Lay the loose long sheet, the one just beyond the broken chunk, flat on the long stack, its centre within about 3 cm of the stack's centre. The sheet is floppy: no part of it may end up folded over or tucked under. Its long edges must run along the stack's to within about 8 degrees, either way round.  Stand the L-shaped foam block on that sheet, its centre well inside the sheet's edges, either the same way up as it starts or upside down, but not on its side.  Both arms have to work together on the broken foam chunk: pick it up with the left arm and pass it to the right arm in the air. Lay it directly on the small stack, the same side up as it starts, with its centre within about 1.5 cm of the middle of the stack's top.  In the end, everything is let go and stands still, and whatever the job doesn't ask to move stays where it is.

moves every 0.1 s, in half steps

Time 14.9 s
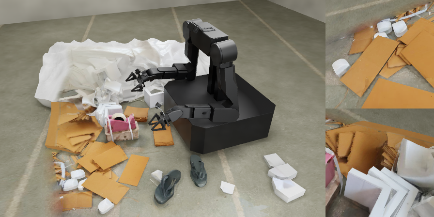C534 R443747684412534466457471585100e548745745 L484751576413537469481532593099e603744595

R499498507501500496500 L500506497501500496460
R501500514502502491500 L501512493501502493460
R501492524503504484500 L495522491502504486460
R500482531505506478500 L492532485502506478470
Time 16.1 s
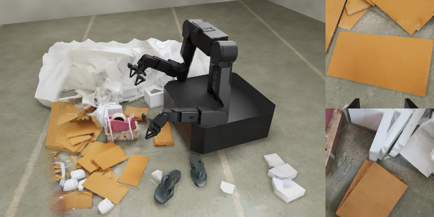C534 R450743694448583482460495592100e529739745 L477774580441579484508526596034e583742586

R508472509504508470500e308322689 L469554531509508468500
R511478530526498472500 L465554539510510469500
R518482525521500465500e327280601 L466554537510510469500
R523484516518502463500e370318543 L469554534510508466500
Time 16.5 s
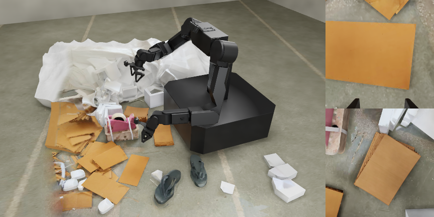C534 R453739696470595488464501593100e498707769 L472785585460591491519518597034e570741586

R512482523517502473500 L473548532507506470500
R511486517511504475500 L474544531506508474500
R511498515508504481500 L484532526505506481500
R503498515508502491500 L489522517505502488500
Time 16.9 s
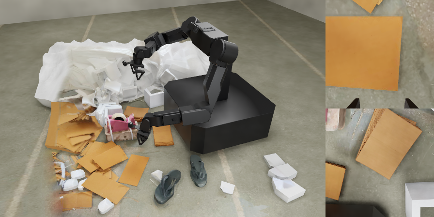C534 R456735697485599493465502594100e487690770 L468792588475597495525511596034e559738587

R498502514504502495500 L493510515504502495500
R497506513 L493502515
R498506512 L491496514
R498506512 L490496512
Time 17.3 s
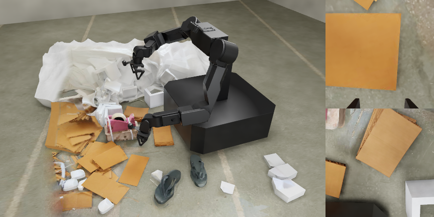C534 R456735697486599493465501594100e486689770 L469793588476597496525510596034e558738587

R498506512 L490496512
R498502509 L490496512
R499502504 L491496511
L496498505
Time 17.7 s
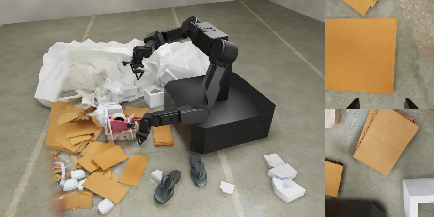C534 R456736698487599494466501594100e486688770 L467793590476597497526510596034e557738588

hold
hold
hold
R503502513501498498461 L500508500
R508506522500496497461 L499514502
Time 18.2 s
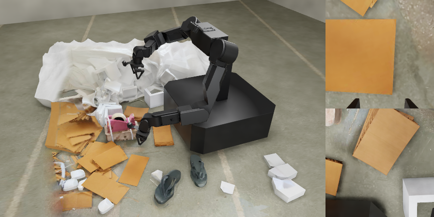C534 R456736699487599495464500593075e487687772 L467794590476597497526509596034e557738588

R516516553503494497476 L497534503
R528526573502490494500e540454562 L492548506
R540536596505488491500e553436573 L494564510501502498500
R538532610508484494500 L495574509
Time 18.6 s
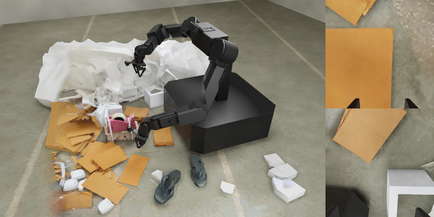C534 R459741715491599495456500590060e495678783 L465803592473596498527509596034e554737589

R544534607506484490500 L502576504
R545540611509484489500 L505572504
R534534599506488492500 L506558502
R531532597506492492500 L506548502
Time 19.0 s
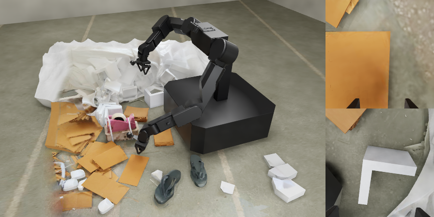C534 R467747734496600497445501584060e506667794 L464815592474597499527508596034e547734590

R524526565505494494500 L506530499
R520520545505498494500 L506520499
R510512516 L501508498
R509508508
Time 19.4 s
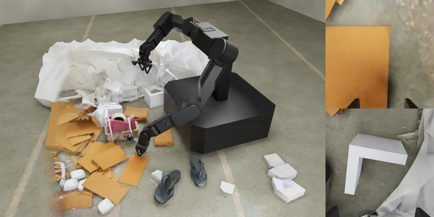C534 R469750741498600499443500582060e509662796 L465819592476597499526508596034e545733590

R507506504 L496498502
R509506502 L496498502
R507506501 L496498502
R507506501
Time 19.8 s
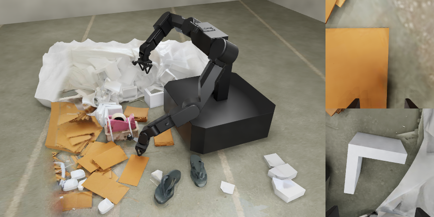C534 R469750741499600499443500582060e509662796 L465818593475597498527508596034e544733590

R504504501
R503502500
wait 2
L500506500
L501512498
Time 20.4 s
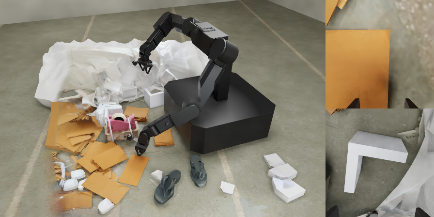C534 R470751741499600499443500582060e510662796 L464819592475597498527509596034e544733591

L503514500
L503514500
L503516500
L503512500
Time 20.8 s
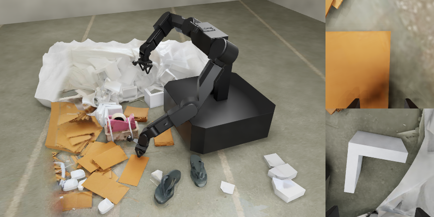C534 R470751741499600499443500582060e510662796 L464821592475597498527509596034e541731591

L503510500
L503508500
L503504500500500500466
L503504500500500500466
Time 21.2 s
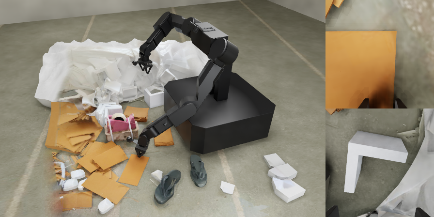C534 R470751741499600499443500582060e510662796 L464822592475597498526509596014e540731591

L504504501500500500481
L507506501501500498493
L506504502501502498493
L506506502501500498493
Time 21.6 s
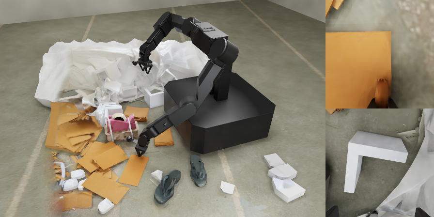C534 R470751741499600499443500582060e510662796 L464822592474597498527509596008e540731591

L506504499
L506504499
L504504501
L503504500
L504504498
L506504499
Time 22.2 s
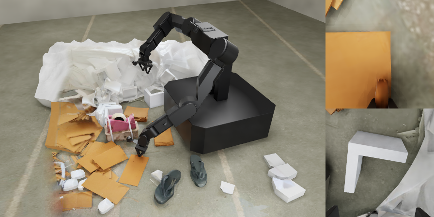C534 R470751741499600499443500582060e510662796 L464822592475597498527509596008e540731591

L504502498
hold
R502504501500494500500 L503490500
R503508500500490500500 L504478501500498497493
R500516503502484501500 L506446502501492496493
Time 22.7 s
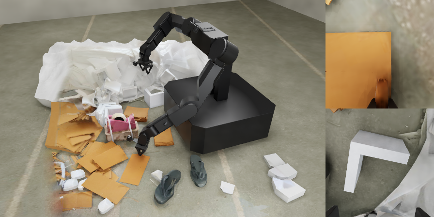C534 R470751741499600498439501579060e509663796 L466820594481598498526507596008e542732592

R502524504503476500500 L501416498501488496493
R504532508503470500500 L489382488500486503493
R503536503500466500500 L487362481499484502493
R505538504501464498500 L492364488499484502493
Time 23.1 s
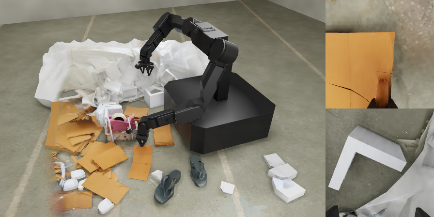C534 R471756742499600499421500561060e509664795 L469801596490599498517504598008e551737593

R502538504501464498500 L500374500500484500493
R503540503501466498500 L520398529503484497493
R500538503501466498500 L532418555503484497493
R503536500500464500500 L545440590504486495493
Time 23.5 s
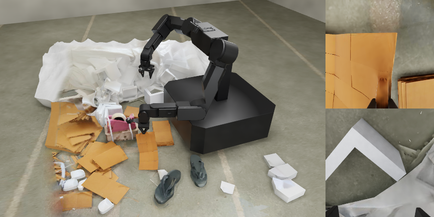C534 R472763742500600499407500537060e507667794 L473784607496600506500494600008e553736591

R499536502502466501500 L568452559483498489493e442384332
R502534501500464500500 L570446548487494487493e424382369
R498536499500464500500 L566440571491496489493e417400431
R496532499500466500500 L548456598499504494493
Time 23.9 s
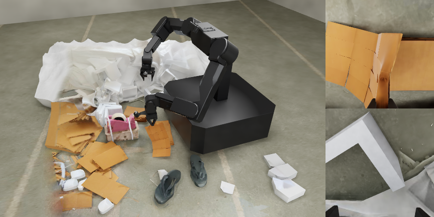C534 R474770743500600500401500510060e505671792 L487778618508600500489501599008e541720572

R494532495499464502500 L538472610509504495493
R494530498500464503500 L522494620516500493493
R495532496500464500500 L510502625519504495493
R497530495500464500500 L504518623522500495493e469520568
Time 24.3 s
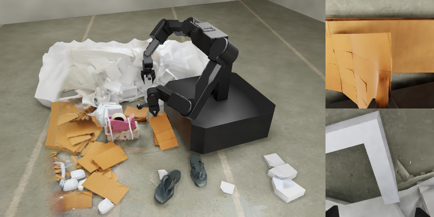C534 R474777743500600500402500482060e503675790 L490777641512599512488490599008e534722582

R492530494500464503500e492528488 L513542612521498491493e480522567
R497526495499468502500e493526489 L514560590515500492493
R496526492497474500500 L514568592519496490493
R498518496500480500500 L522578586522494487493
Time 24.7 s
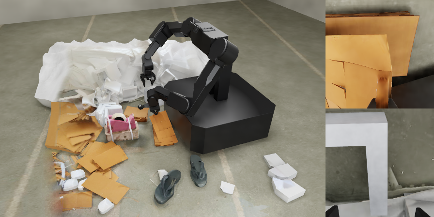C534 R474782743499600500408499460060e501679788 L492788660516596524486478597008e533727595

R497512495500490500500 L521582578523494485493e514532561
R498506496 L515578557519494487493e509520552
R498504496 L509574539511496491493
R497502495 L510560532508494494493
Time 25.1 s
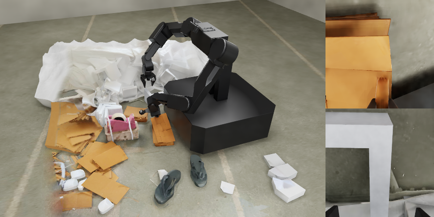C534 R474783743500600500409500458060e501680787 L493803671521591536483467593008e535732605

R497502495 L511548527502496494493
R497502495 L507528519
R498502496 L503514515
R495500496 L504504511
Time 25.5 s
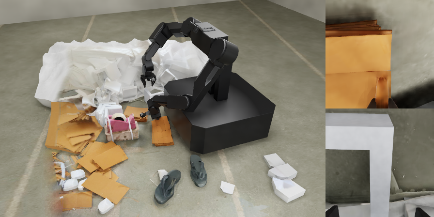C534 R475783743500600500409500458060e501680787 L494809673522591536481468593008e535733610

R497500497 L504500508
R494498498 L504496508
L504496511
L504496511
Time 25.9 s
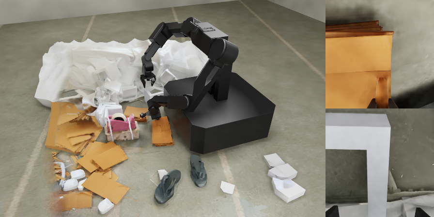C534 R474783742500600500410499457060e500680787 L494809673522591536481468593008e535733610

L504496511
L504496511
L504496508
L501496506
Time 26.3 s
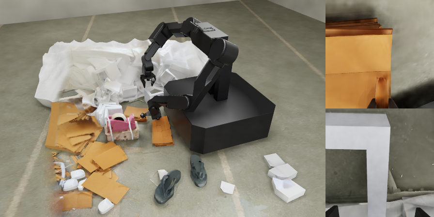C534 R474783742499600500410499457060e500680787 L494809674522590537481467593008e535733611

L499496504
L499498504
L499498502
hold
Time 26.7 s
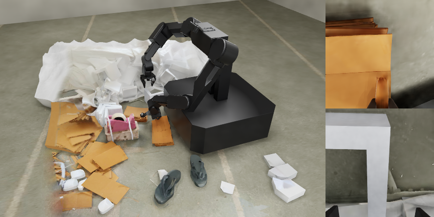C534 R474783742499600500410499457060e500680787 L494809674522590537481467592008e535733611

hold
hold
hold
R501512498 L500500500500500500527
R503524497 L498500499500500500527
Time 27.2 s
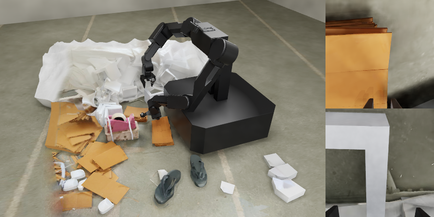C534 R473784742499600500410499457060e500681786 L494809674522590537481467592022e535733611

R505550497 L501500498500500500521
R508566499
R517574504 L499490494499504502500
R518568507 L500482487497506503500
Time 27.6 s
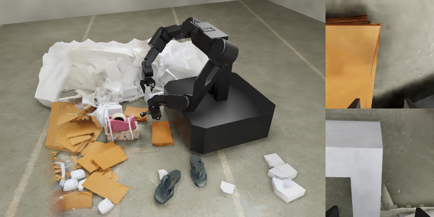C534 R473795740498600499410498457060e498688782 L495807676523590538482465592033e535733610

R511546509 L499456470494514508500
R508530509 L500438448488522511500
R509514511501500498495 L489428420486526517500
R511508509501500498495 L478424411486526523500
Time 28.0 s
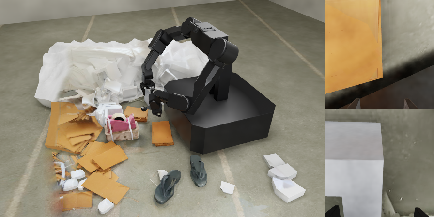C534 R472799741498600499410498457056e498691780 L496795669523593530498470595033e534730601

R512506505501500498490 L477442400488526521525
R512506505501500498490 L483464387487524515525e481442401
R512506505500500497490 L481484370484520513514e487438400
R512506505500500497490 L476490357484520513500
